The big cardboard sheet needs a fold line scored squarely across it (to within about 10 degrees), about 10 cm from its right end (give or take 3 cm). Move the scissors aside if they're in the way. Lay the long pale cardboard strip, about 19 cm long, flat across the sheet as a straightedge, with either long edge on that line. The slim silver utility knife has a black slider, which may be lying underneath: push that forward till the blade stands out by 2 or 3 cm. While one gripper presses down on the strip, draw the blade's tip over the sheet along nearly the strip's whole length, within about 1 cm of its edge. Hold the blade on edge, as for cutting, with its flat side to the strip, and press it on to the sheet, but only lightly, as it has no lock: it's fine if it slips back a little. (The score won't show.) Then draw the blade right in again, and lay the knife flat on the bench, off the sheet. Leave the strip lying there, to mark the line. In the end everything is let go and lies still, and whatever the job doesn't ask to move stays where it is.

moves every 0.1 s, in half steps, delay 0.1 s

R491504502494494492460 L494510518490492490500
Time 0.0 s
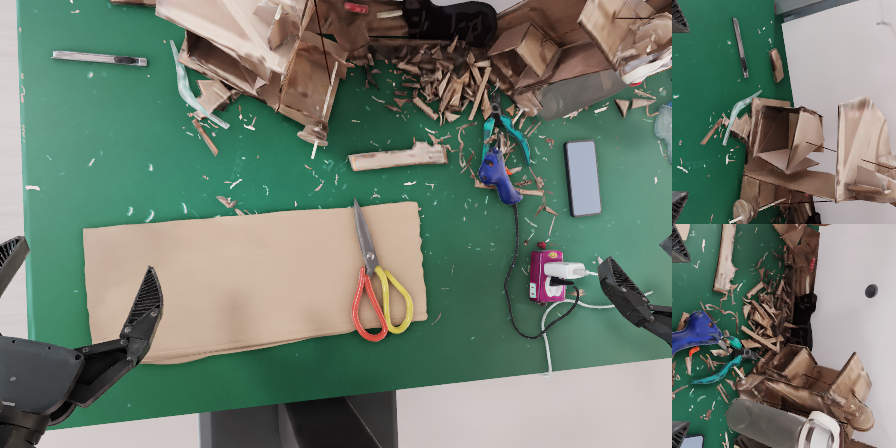C575 R637612246479559578597499526108e632566115 L472611246522556580597498474109e481578119

R484510506486486486460 L487522534479484481500
R473506512483478480460e603490542 L481514555479480481500e440598625
R473506514482476478475e612490558 L479512559479478481500e453598650
R472508510482474478490 L473514559479478481500
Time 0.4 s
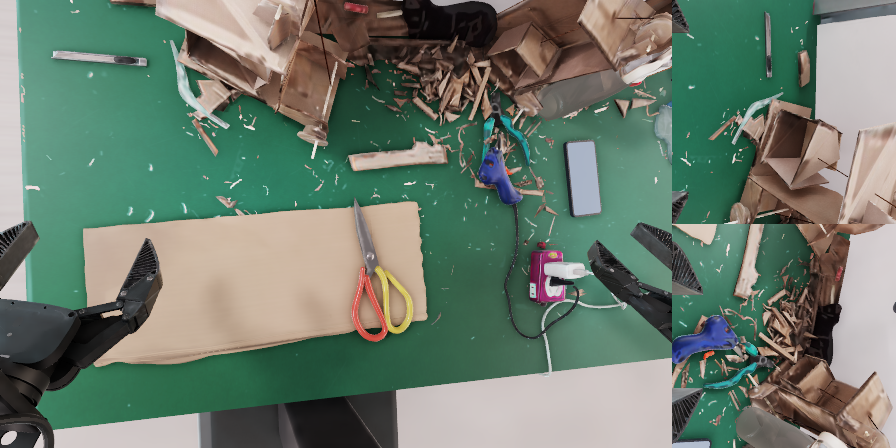C575 R634615247479569569593494535069e643566120 L471617251522566572598482487109e474589133

R475504513483476480500 L476512562481476480500
R473504514483476483500 L466524556472470479500e398486587
R471502519486474483500 L464530561466464474500e382460577
R474504516487474485500e578490610 L463540575456454469500e370442581
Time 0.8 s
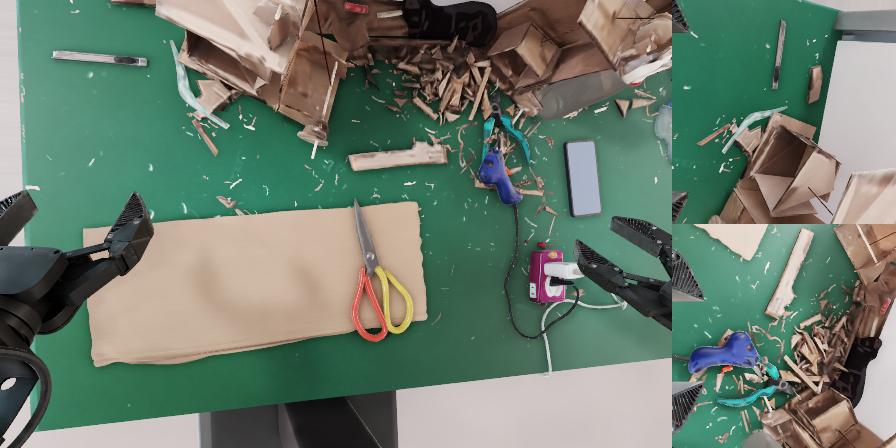C575 R629618248478582553584488554063e663568141 L468620262520571567595470503109e460593153

R476506515486476486500e570482613 L457558580444444463500e380440597
R483508514483476486500 L462576576438440466500e410454608
R480504517484474487500 L471578568443444472500e446472607
R478506518484474487500 L491560562459456482460
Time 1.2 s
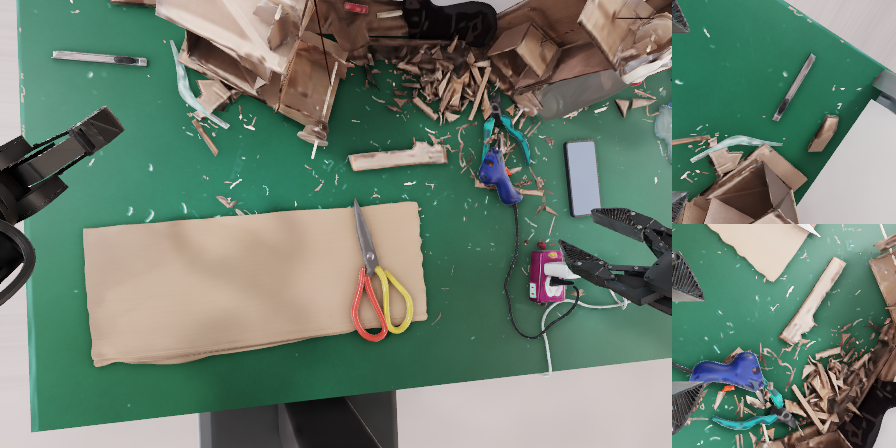C575 R624620249477589540573489567063e674565160 L462628276516585550580459544109e446587167

R477508516483472486500e541438622 L500546560469462487460
R478508518481470487500e541398625 L508544563471460487460
R483510520480468488500 L511548566469454487460e515500594
R483512517477466488500 L516550570468450490463e523496603
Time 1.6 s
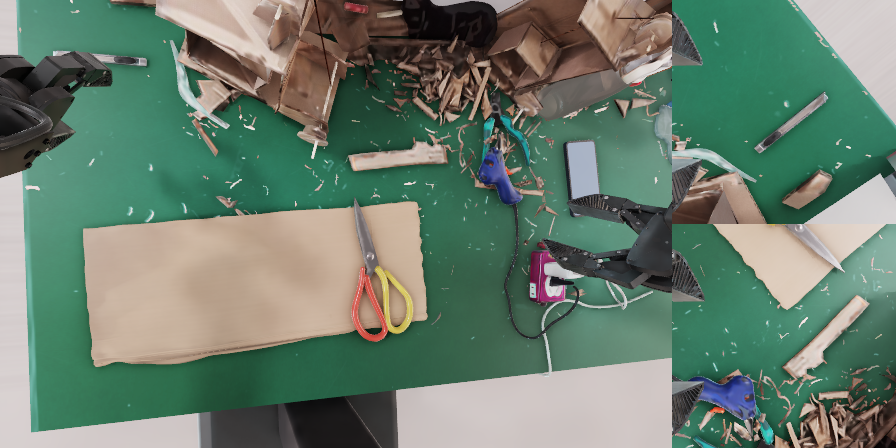C575 R617623251478595520555495583063e681553185 L462640289513595530552468579063e449588189

R480514514474464488500e477500604 L510554569465450495473
R468512518474460490500e470510605 L523556572465448495485
R463510521472456492500e466498606 L521550573467446498495
R466510518474458493500e468486596 L519540564474454500500e559466615
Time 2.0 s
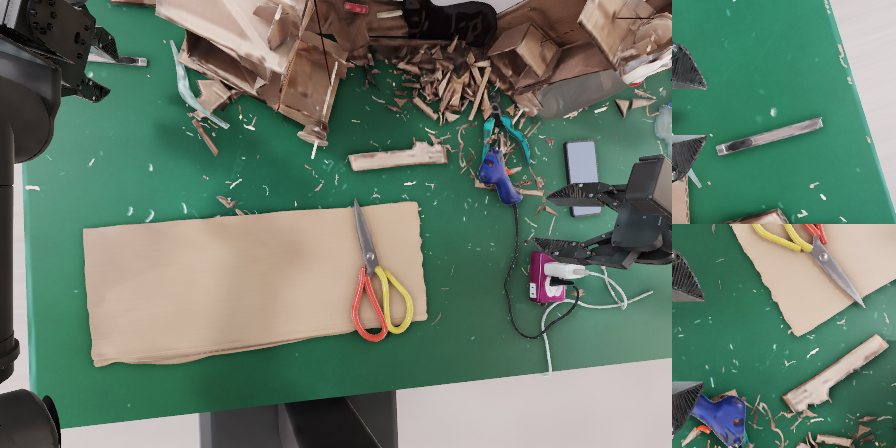C575 R614625252479598504540505592063e679549199 L463651301508599511521487597037e457588207

R470508517476460494500e469482585 L512534555477462503500
R486504511485476494500e479484553 L507518533487478503500
R499500508497492497500 L506502513496494501500
R501498504
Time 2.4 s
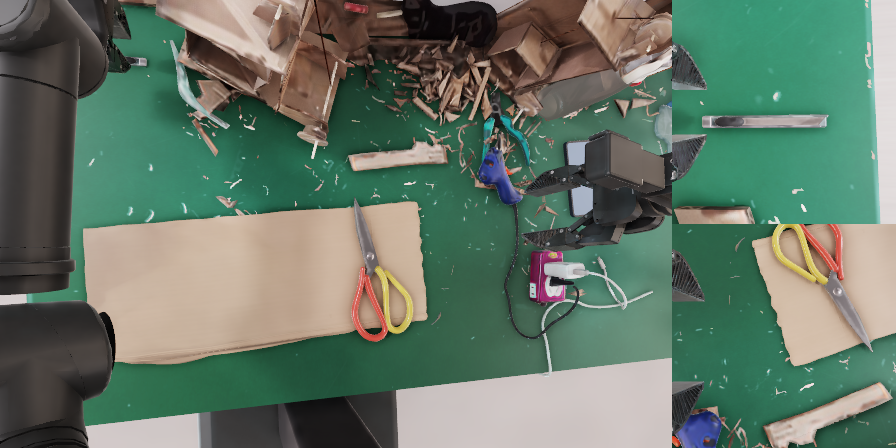C575 R609627254483598487521516596063e675547212 L465656309505600500499500600037e467582224

hold
hold
hold
R486514486499512496476 L500502500500500500493
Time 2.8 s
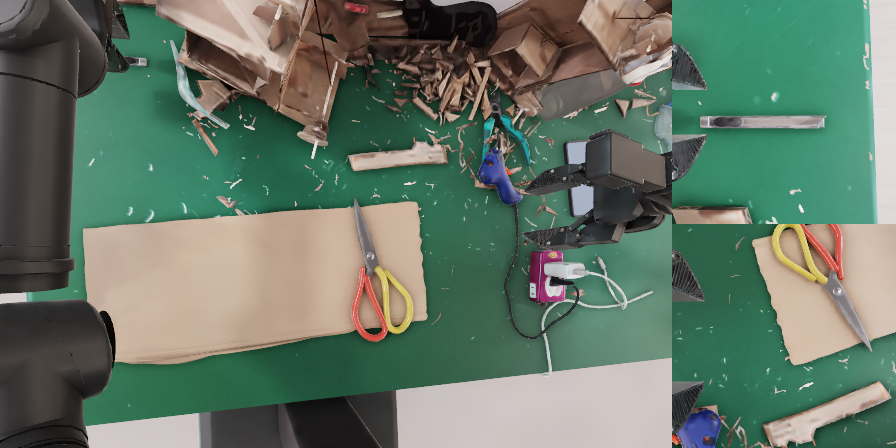C575 R609627254483598487521516596063e674548213 L465656309505600500499500600037e467582224

R472526469499522493476 L501504502500500500493
R452532454496524495481 L503508503500500500495
R458530462501530492493 L505510503
R453532456500536490500e467506545 L505510503e493492504
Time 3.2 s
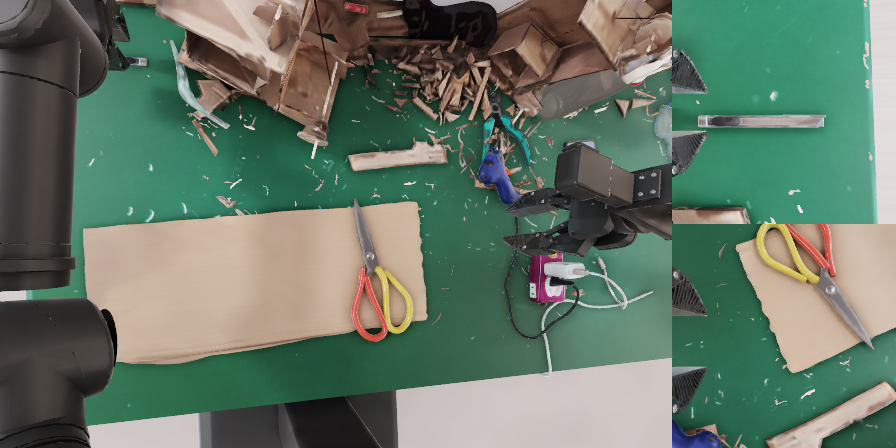C575 R605633249485598489534515593039e671550217 L465658309505600500499500600031e467582225

R446536444498540488500e469508541 L505512503e490492503
R438540437498548488500e471512534 L498514501
R438544432497554484500e473518527 L504516502
R439554423496560480500e474534519 L508518504501498502500
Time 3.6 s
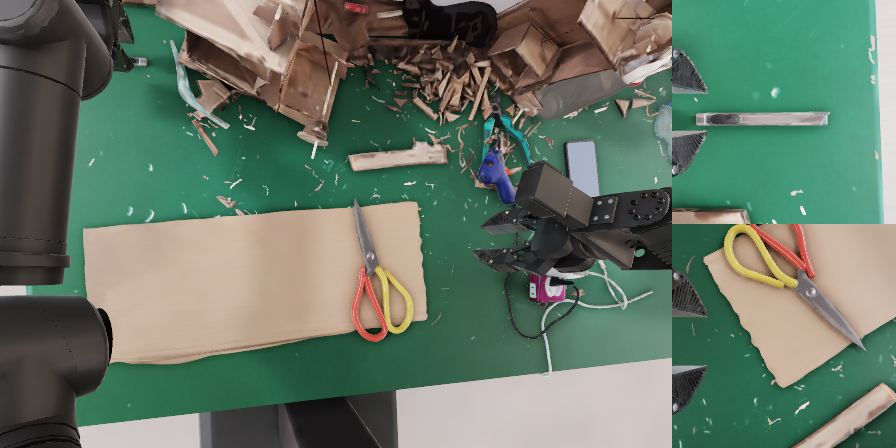C575 R595638242485599493550514586039e668553221 L466660310505600500499500600031e467581226

R443562415495562478500e474550509 L509518505
R449566407493558479500e473564499 L508520504
R449560404493546488500 L507518502
R445552421496536493500 L505514503e502488512
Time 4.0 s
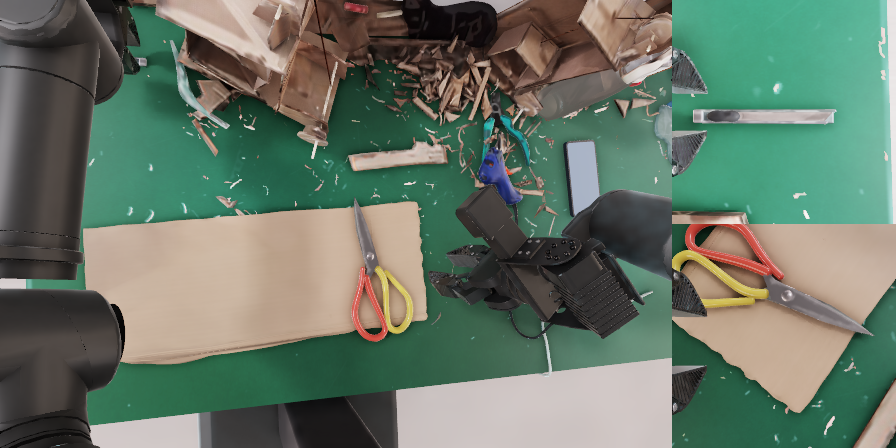C575 R584649229494600497581506559039e663562222 L468664311504600500498500600031e469580227

R445548431498534494500 L505514503e499488511
R447550432499534496500 L497510503
R451554437499534496500 L501510502
R457550442499530496500 L504508502498500501500
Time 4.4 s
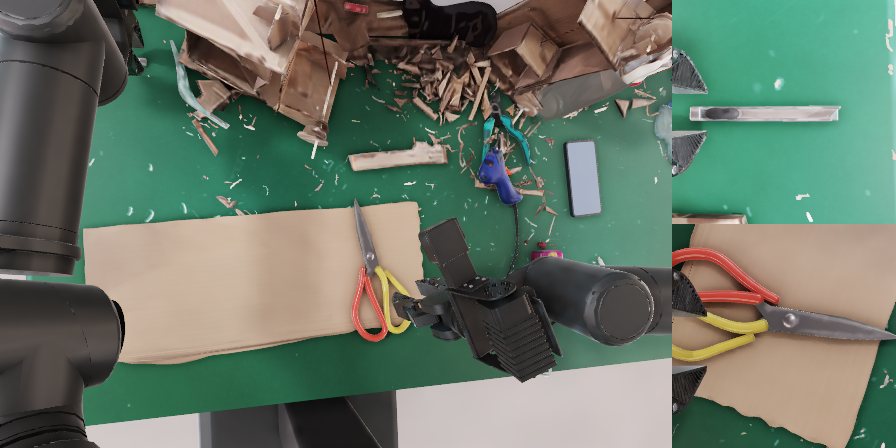C575 R575659219499600500593501536039e657574218 L468666311504600500498500600031e469579229

R465548454500526497500 L506506501
R481528471499514498500e481522495 L504502502
R494510484e492502506
hold
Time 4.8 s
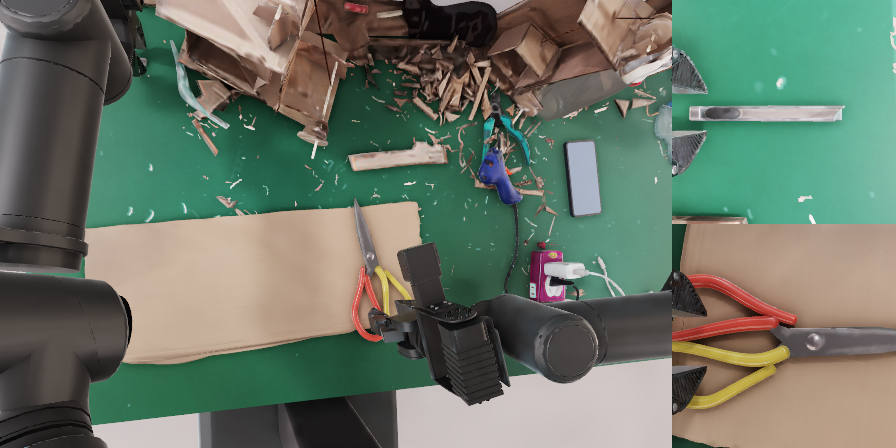C575 R571665213501600500597499525039e652582215 L469667311504600500499501600031e470579230

R496500501
R496500498
hold
hold
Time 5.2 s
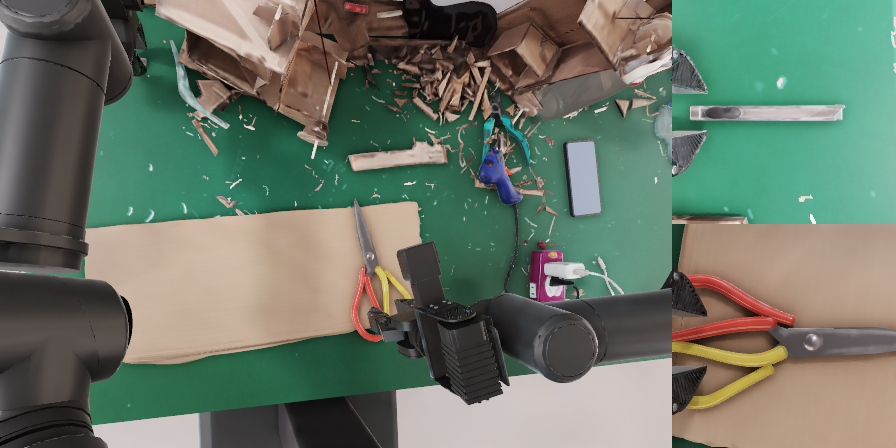C575 R570665213500600500597500525039e651581216 L469667312504600500499500600031e470579230

hold
R497504500 L500504500
R496508498 L500510500
R497510497 L500512500
R499508498 L500508500
R499510498e496490517 L500506500
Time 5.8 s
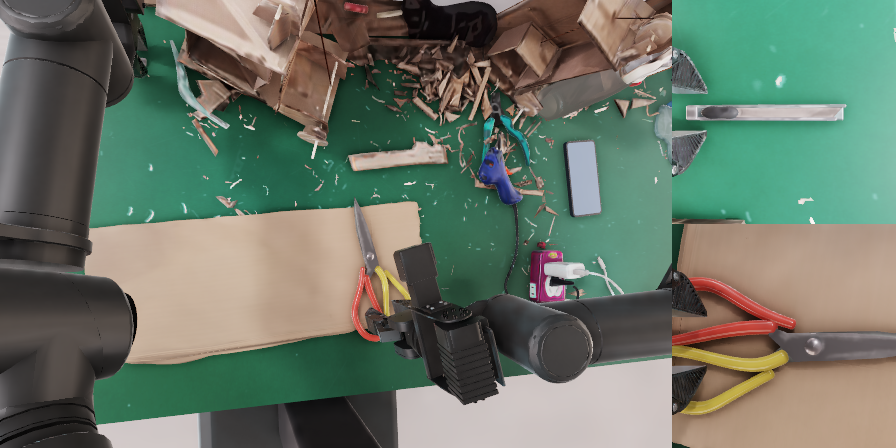C575 R570667212500600500597500525039e651582216 L469669312504600500499500600031e471578230

R500512500e495490519 L501508502
R503510503 L500510500
R501508502 L500508500
R500510500 L499506498
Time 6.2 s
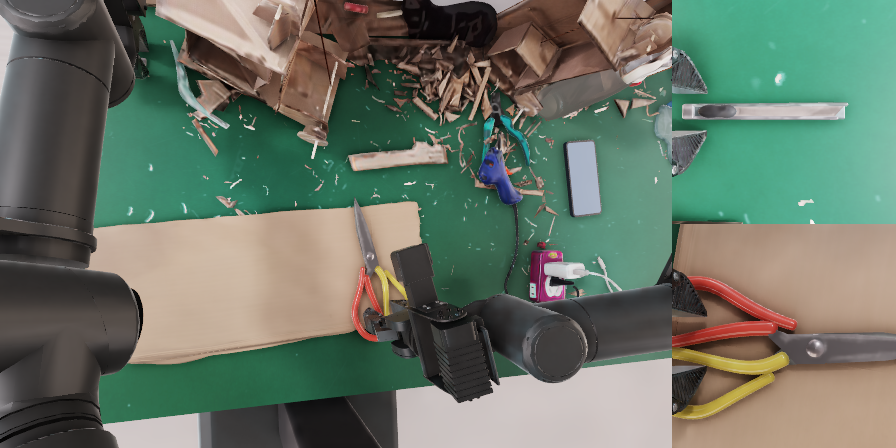C575 R569669212500600500597500525039e650581218 L469671312504600500499500600031e472578231

R501512502 L500504500
R503510500e496492514 L500504500
R500508500e494490518 L500508500
R500500500 L500500500
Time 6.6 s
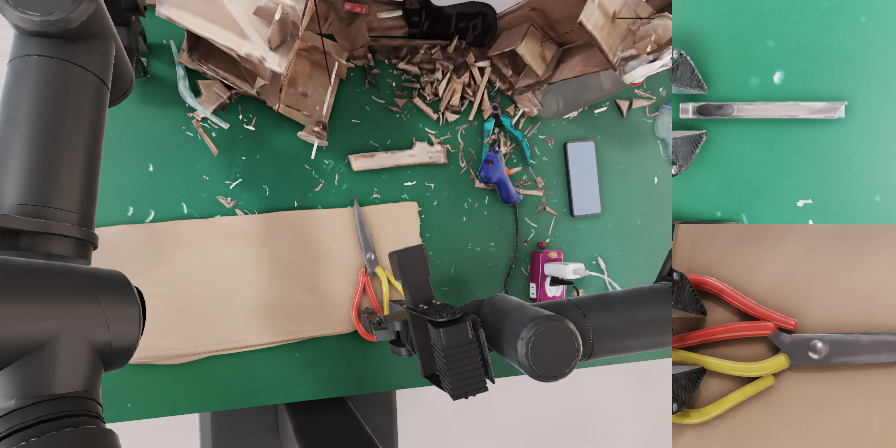C575 R569670212500600500597500525039e649581219 L469671312504600500499500600031e473578232

R500500500 L500500500
hold
hold
hold
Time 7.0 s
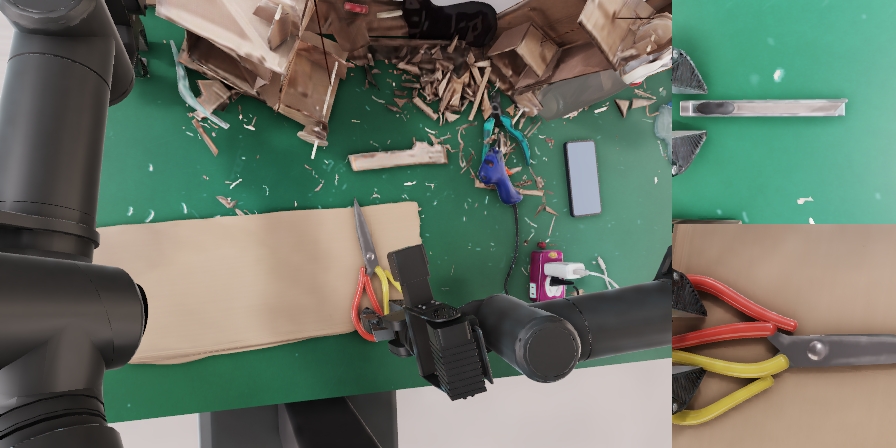C575 R569671212500600500597500525039e649580220 L469671312504600500499500600031e473577232

hold
R501502502
R503504503
R503508503
R503508503
R500500500
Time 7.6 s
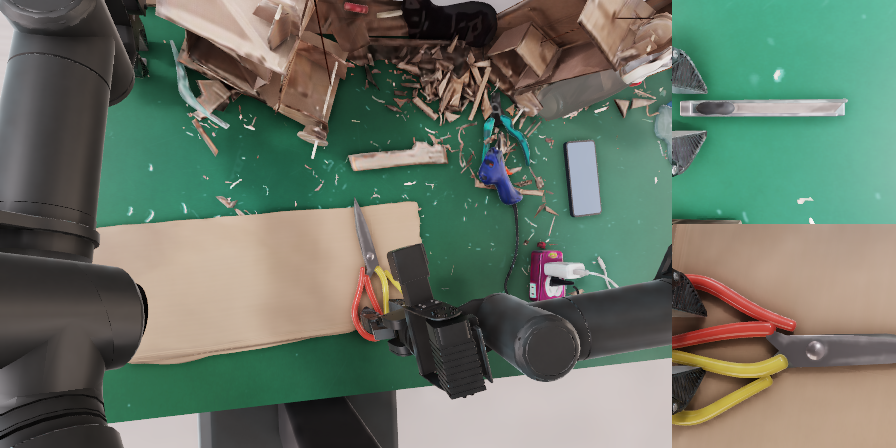C575 R569671212500600500597500525039e649580220 L469671312504600500499500600031e473577232

hold
R500498500
hold
hold
R503498500500500500461 L500500497500500500469
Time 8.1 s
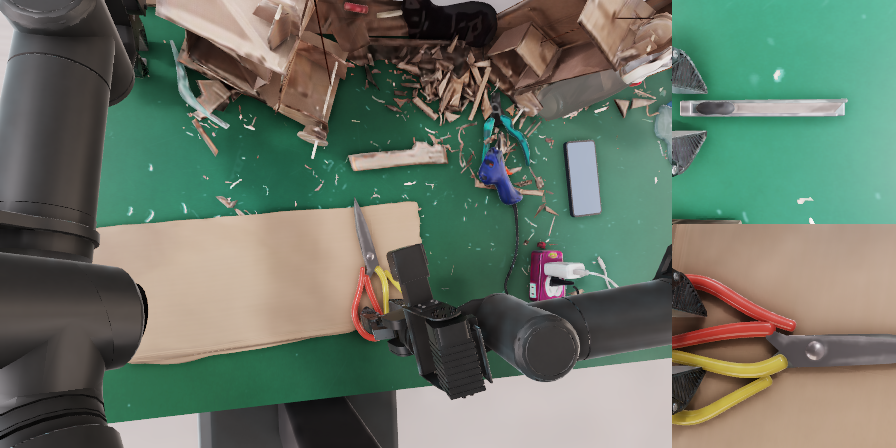C575 R569671212500600500597500525039e649580220 L469671312504600500499500600031e473577232

R504496502500500500461 L501500494500500500469
R505498503500500500472 L499502496500500500478
R504500502500500500473 L499502496500500500488
R501500502500500500473 L499502496500500500488
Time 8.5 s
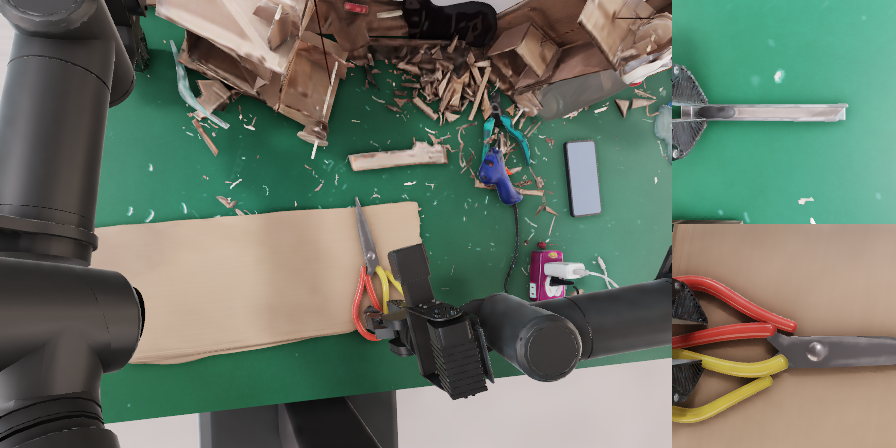C575 R569670212500600500597500525028e649580220 L469671312503600500499500600012e473578231

R501500502500500500473 L499502496500500500488
L499502496
L499502496
L500502497
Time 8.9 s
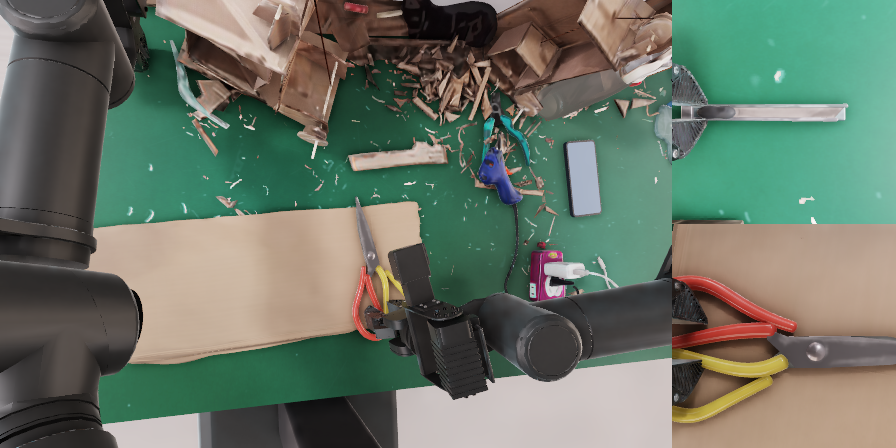C575 R570670212500600500597500525028e649580220 L469671312503600501499499600012e472578231

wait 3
R500478500 L495484497
R500456500 L493464495
R531442503 L492440496
R563440505 L496430493
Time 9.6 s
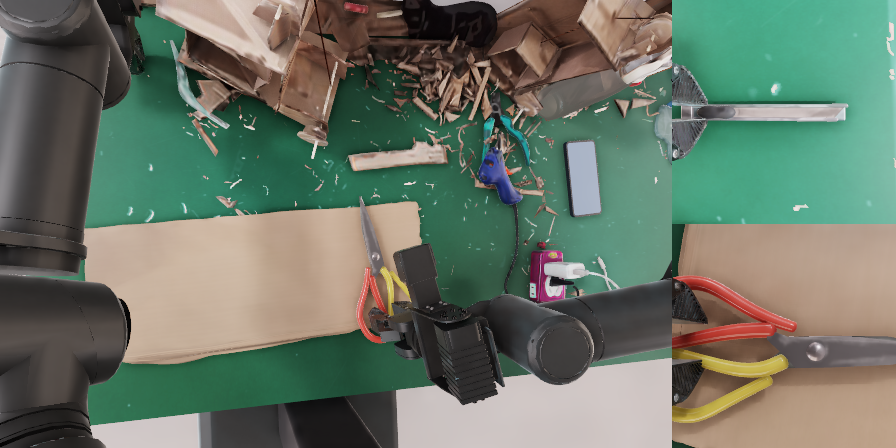C575 R572664212500600500597500526028e654575219 L468665310503600499499501600012e467580227

R603464508 L501440473504512489490
R617486510 L508450460505522478490
R633498510 L507454437508530472490
R630498507 L512450423511534470490e406484414
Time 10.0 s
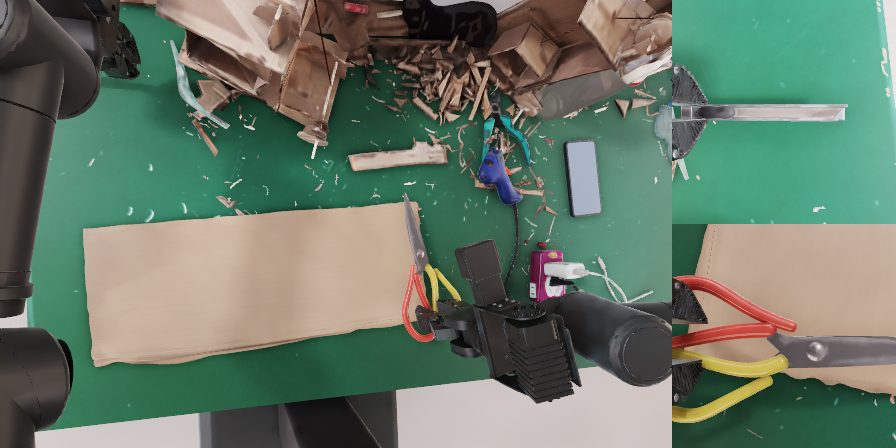C575 R594659214499600500597501526028e669562211 L469654301517599500512498599012e455580216

R602514504 L513450409513536469490e402468407
R576530504 L509448404514540470490
R538542499 L512460420512532474490
R517548499 L507468442512522480490
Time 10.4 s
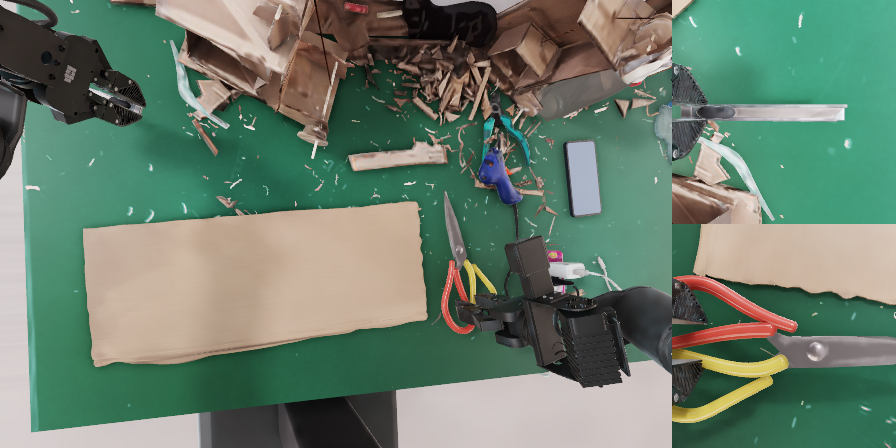C575 R610664215500600500597500525028e677553202 L472645283539592501534484593012e441576200

R499530496 L507482471507512489490
R496512495 L499492493
R496502498 L503494503
L504494505
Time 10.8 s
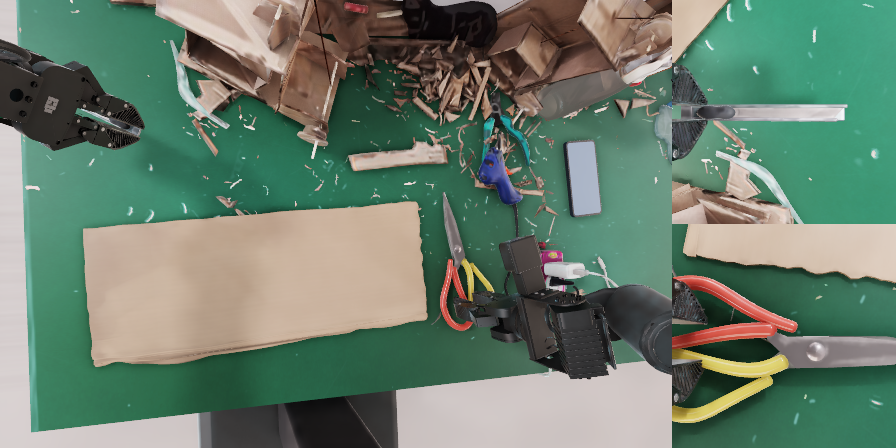C575 R610668215500600500597500525028e677555203 L473643279543590501538481590012e437574195

L504494505
L504494505
L503494503
L500496503
hold
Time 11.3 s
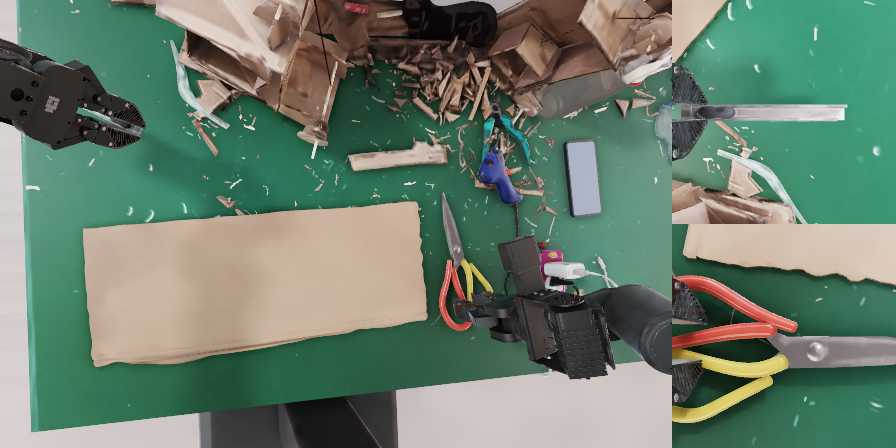C575 R610668215500600500597500525028e677555203 L473643279543590502539480590012e437574195

hold
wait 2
R500504500
R500510500
R499512498
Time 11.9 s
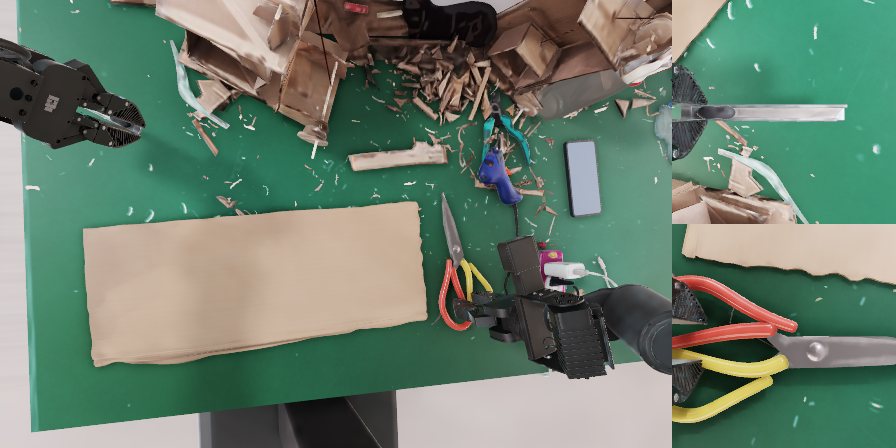C575 R610668215500600500597500525028e677555203 L473643280543590502538480590012e437574195

R499510498
R499510498
R500508500
R502508499
